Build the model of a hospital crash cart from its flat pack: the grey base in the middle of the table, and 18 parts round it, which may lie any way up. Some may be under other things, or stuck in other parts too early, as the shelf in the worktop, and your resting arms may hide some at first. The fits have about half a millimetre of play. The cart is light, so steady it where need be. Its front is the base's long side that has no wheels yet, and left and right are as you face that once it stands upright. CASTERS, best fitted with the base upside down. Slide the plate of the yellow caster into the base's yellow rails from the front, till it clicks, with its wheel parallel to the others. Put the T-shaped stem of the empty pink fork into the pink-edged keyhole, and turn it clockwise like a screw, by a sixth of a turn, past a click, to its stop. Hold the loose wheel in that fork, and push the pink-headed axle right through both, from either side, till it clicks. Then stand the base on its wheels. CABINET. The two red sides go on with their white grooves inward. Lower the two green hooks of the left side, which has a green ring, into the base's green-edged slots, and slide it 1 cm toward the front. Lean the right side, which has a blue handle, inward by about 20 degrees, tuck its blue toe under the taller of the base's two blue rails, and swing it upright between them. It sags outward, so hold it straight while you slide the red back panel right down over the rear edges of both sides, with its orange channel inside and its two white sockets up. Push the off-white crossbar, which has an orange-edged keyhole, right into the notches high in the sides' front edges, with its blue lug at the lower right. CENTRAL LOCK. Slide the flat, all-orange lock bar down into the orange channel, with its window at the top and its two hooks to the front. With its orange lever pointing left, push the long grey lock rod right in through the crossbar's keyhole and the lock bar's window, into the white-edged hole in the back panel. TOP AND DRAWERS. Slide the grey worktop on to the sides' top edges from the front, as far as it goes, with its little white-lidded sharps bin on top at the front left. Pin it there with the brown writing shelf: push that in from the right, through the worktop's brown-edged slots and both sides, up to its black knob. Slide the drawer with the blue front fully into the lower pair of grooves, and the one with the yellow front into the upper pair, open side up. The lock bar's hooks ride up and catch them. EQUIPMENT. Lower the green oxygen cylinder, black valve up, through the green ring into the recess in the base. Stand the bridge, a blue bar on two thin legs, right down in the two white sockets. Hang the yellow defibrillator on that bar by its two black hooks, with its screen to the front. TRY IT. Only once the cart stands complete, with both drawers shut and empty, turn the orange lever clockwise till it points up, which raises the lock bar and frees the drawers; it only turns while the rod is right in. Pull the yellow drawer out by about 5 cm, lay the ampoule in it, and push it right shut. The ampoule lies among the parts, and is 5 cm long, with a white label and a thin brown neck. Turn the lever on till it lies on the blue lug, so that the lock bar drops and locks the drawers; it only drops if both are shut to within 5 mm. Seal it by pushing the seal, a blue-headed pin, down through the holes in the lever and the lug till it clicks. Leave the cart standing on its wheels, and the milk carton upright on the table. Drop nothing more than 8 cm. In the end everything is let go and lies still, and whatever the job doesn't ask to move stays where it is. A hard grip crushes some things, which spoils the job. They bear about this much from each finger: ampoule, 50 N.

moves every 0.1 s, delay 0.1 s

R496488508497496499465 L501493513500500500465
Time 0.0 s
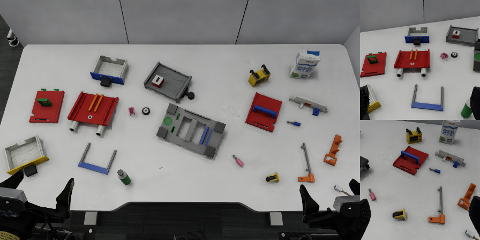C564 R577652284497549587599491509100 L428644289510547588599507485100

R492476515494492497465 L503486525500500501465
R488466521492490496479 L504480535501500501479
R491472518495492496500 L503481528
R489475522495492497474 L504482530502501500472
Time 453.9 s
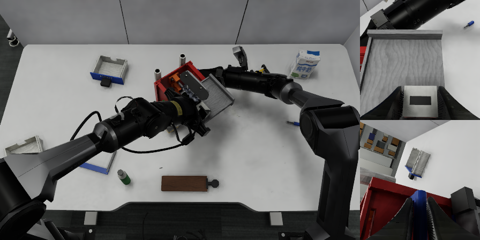C564 R514681378410525537538586534013 L514660337556569545561501421032

L499512499
L499512498
L499512498
L499512498
L499511498
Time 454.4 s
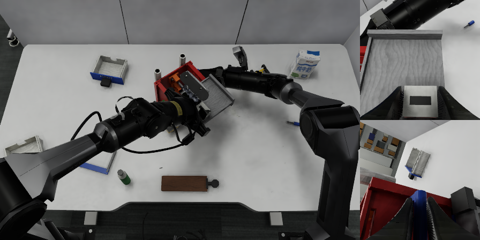C564 R514681378410525537538586534013 L514661337556570545561501421032

L499507499
L499503499
hold
hold
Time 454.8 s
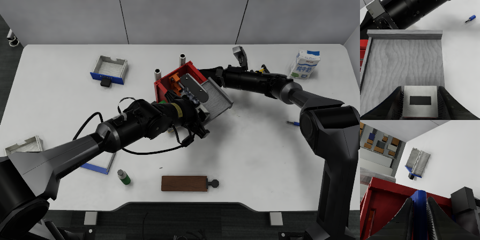C564 R514681378410525537538586534013 L513663337555571544561501421032

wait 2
L500499501501501500490
L499499502
L498500503
L497500504501500499490
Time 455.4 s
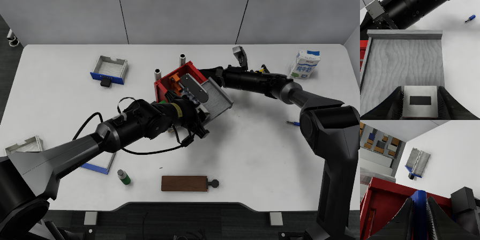C564 R514681378410525537538586534013 L513663337555571544561502421032

L497501504
L497501503
L498500503
L498500503
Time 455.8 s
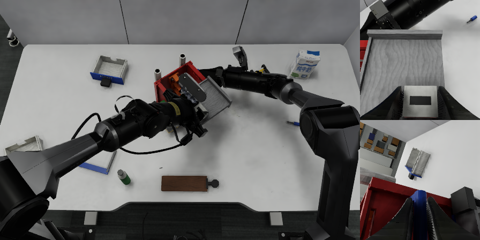C564 R514681378410525537538586534013 L513663338556570544561502421032

L498499503
L498499503
L499499502
L499498502
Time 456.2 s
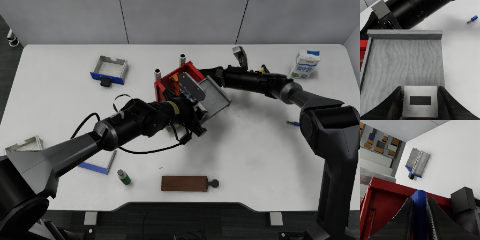C564 R514681378410525537538586534013 L512663338556570544561502421032

L499499503
L500500503
L499500502
L499500501
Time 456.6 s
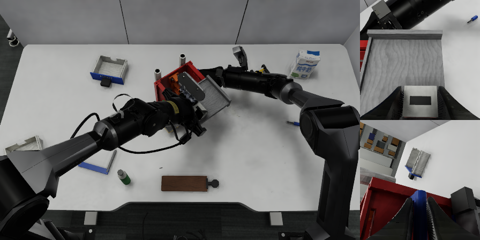C564 R514681378410525537538586534013 L512663339556570544560502420032

L499498501
L499497501
L498498502
L498498503
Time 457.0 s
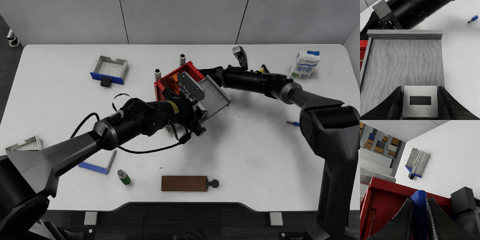C564 R514681378410525537538586534013 L512663339556570544560502420032

L497499504
L497499505
L497499505
L498498504
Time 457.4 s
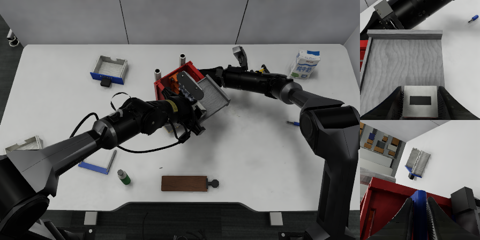C564 R514681378410525537538586534013 L511664339556570544560502420032

L499498503
L499498503
L499498503
L499498503
L499498502
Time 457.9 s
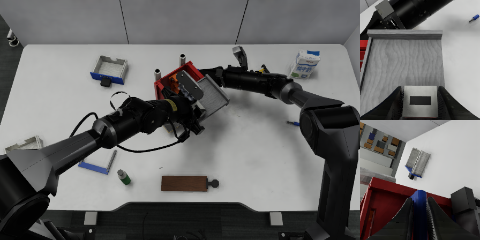C564 R514681378410525537538586534013 L511664340556570544560502420032

hold
hold
hold
L498499502
L496499504
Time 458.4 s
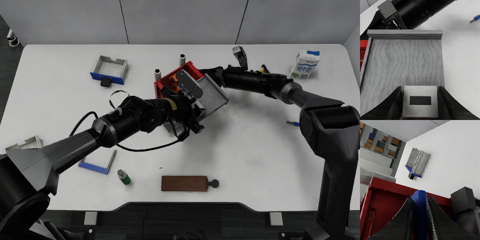C564 R514681378410525537538586534013 L511664340556570544560502420032

L494499506
L493499508
L493499509
L493499509
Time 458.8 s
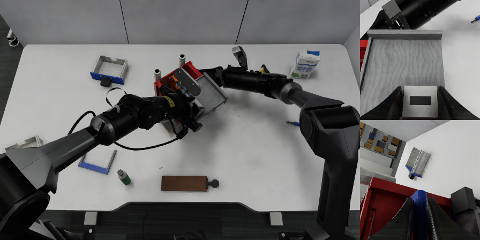C564 R514681378410525537538586534013 L510663341556570543560501420032

L493499509
L494499508
L494499508
L494499508
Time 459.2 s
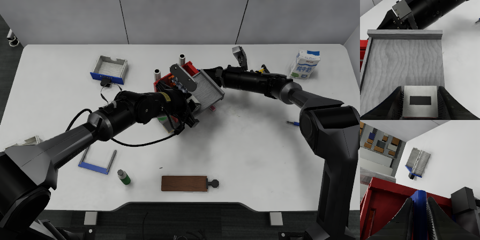C564 R514681378410525537538586534013 L508663344556570543561500421032

L493499509
L492500511
L490499513
L489499514
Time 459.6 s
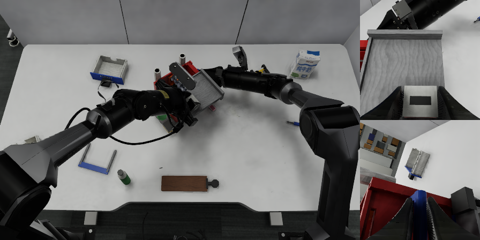C564 R514681378411525537538586533013 L508663345557571542559500419032

L487500515502497500490
L486500517502497500490
L485500519502496500490
L484500521502496501490
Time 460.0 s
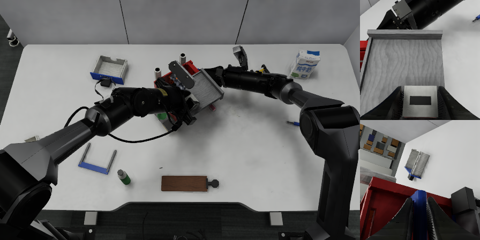C564 R514681378411525538538586533013 L507663345558571540557500418032

R499500498 L482500522502495501490
R498500498 L481500523502495501490
R498500498 L480501524503494500490
R498500498 L478501526503494500490
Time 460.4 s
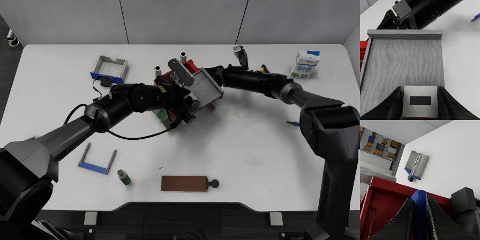C564 R515681379411525539538587532013 L507663346559571539556499417032

R498500497 L477501528503493501490
R498500497 L476501529503493501490
R498500496 L500500500500500500490
R498500496 L500500500
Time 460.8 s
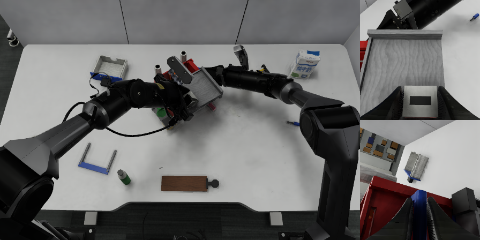C564 R515681379411525539538587531013 L506662347560571537554498416032

R498500496 L498501502
R498500496 L498501502
R498500496 L498501503
R498500496 L500501500
R498500497 L501501498500498501490
R498500497 L501501498
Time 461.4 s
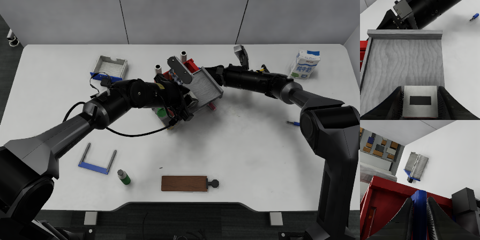C564 R515681379411525539539586532013 L507663347560571537554498416032

R497500497 L502501497
R498500498 L502501496500497500490
R498500498 L501501496
R498500499 L500501497
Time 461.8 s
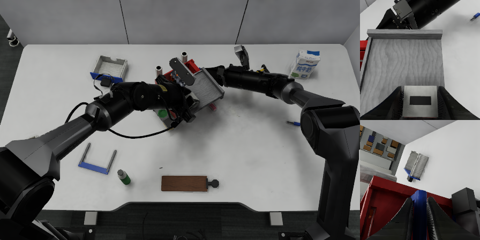C564 R515681379411525538538586534013 L507663346559572538555499417032

R498500499 L499500498
R498500500
R498500500
hold
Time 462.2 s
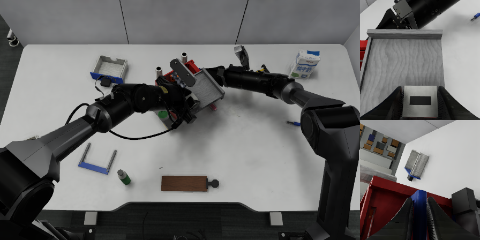C564 R515681379411525538538586534013 L508663346558572539556499417032

hold
hold
hold
hold
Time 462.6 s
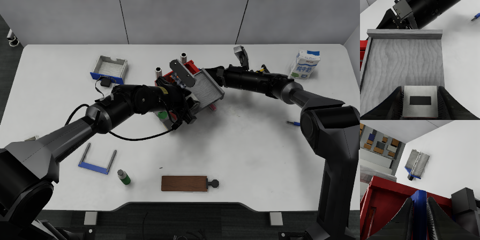C564 R515681379411525538538586534013 L508663345558571539556499417032

hold
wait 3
L500500502500498500490
L499499504501497500490
L497499506501497500490
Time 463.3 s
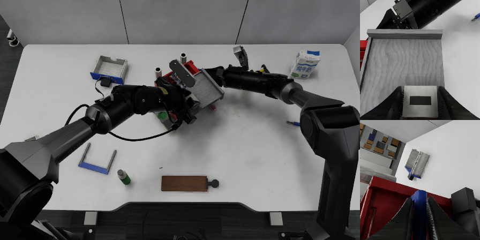C564 R515681378411525537538586534013 L507663345558572539557499418032

L495499509
L493499511502498501490
L493500511
L491499513
L490499515
L488499517
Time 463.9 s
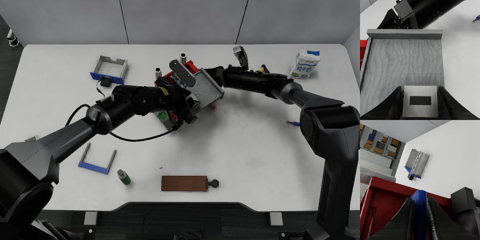C564 R515681378411525537538586533013 L507663345557572540558498419032

L489499517
L488500519503498501490
L487500521503498501490
L485500523503498501490
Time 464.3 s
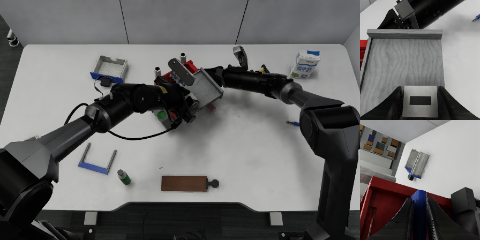C564 R514681378411525538538587532013 L507663346558572539558498418032

L485500523503497501490
L484500524503496501490
L483501526503496501490
L481501528503496501490
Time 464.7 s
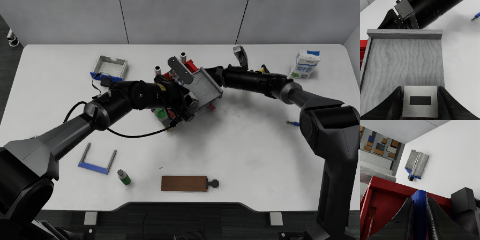C564 R515681379411525538538587531013 L506662346558572537556498417032

L482501528504495501490
L480501529504494501490
L479502530504494501490
L477502533504494501490
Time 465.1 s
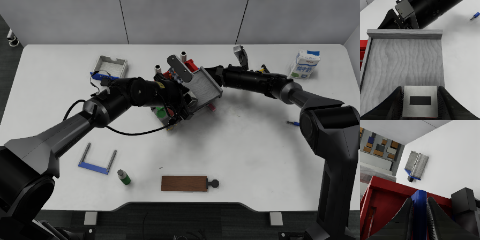C564 R515681379411525539538587531013 L506662347559572536555497416032

L477502532504494501490
R500500498 L477502533505493501490
R500500497 L476502533505492501490
R499500497 L476502534506491501490
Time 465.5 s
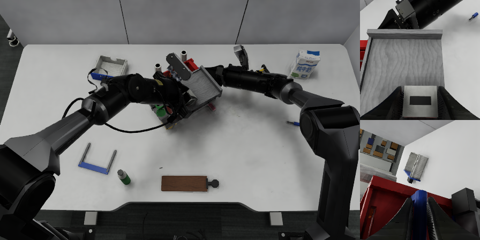C564 R515681379412525539538587531013 L506662348560572534553496415032

R499500497 L475502535506491502490
R499500497 L474501537506491502490
R499500497 L473501538506490501490
R499500496 L472501539507490502490
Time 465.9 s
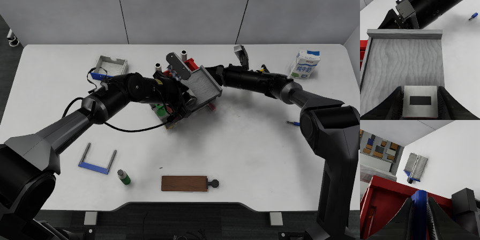C564 R515681380412525540539587530013 L506662348560572534553496415032

R499500496502498500490 L471501540507490502490
R499500496502498500490 L471500541507489502490
R499500496502497500490 L470500541508489502490
R499500496 L500500500500500500490
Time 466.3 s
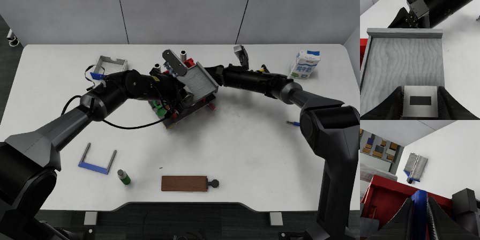C564 R515681379412525539539586533013 L502663353558572538557497418032

L500500500500500500490
hold
L501499499
L501499498
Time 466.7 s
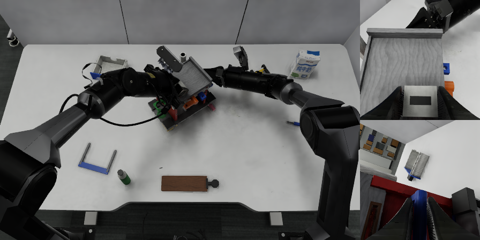C564 R515681378411525538538586534013 L500663355556572540559499419032

L501499499
L500500499500503500490
L499499500500504500490
L499499499501505501490
L499499501501504501490
L499499503501504501490
L498499504501504501490
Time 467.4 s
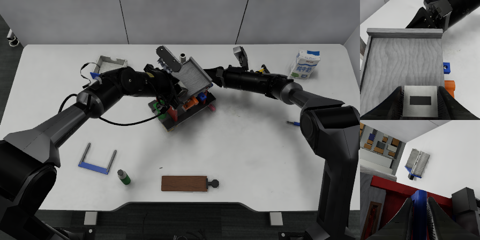C564 R515681378411525537538586534013 L500663355557572539558499419032

L497499505502503501490
L496498506502503501490
L496498507502502501490
L495498508503502501490
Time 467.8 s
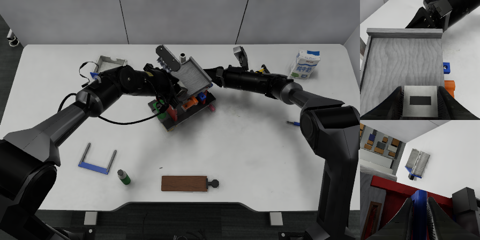C564 R515681378411525537538587533013 L499663355558572539557498418032

L495498508503502501490
L494498509503502501490
L494497510504501501490
L496498508503502501490
